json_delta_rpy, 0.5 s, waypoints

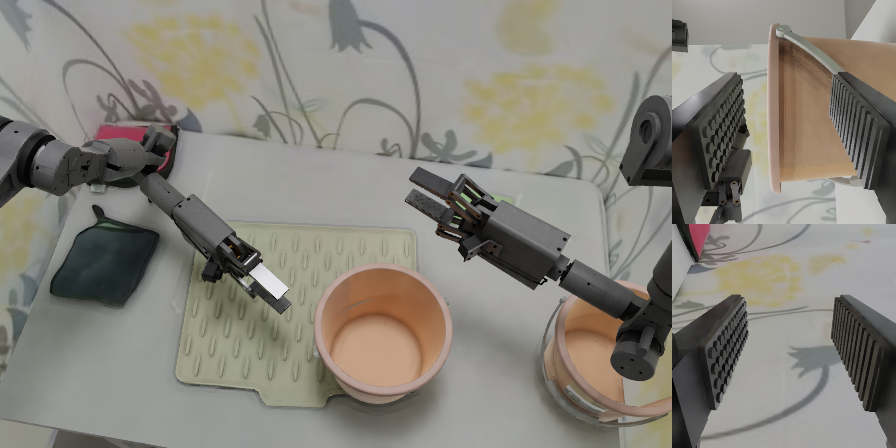R 473 -87 272, 44 90 1, 0 -1 100, 43. L 336 91 151, -54 -84 -1, 0 1 -100, 44. Camera 18 -46 941, 49 8 -87, 16 -99 0

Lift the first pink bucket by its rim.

{"right": {"grip": 0.55}, "left": {"position": {"x": 18.0, "y": -40.2, "z": 7.2}, "rotation": {"roll": 0.2, "pitch": -0.1, "yaw": 7.1}, "grip": 0.39}}
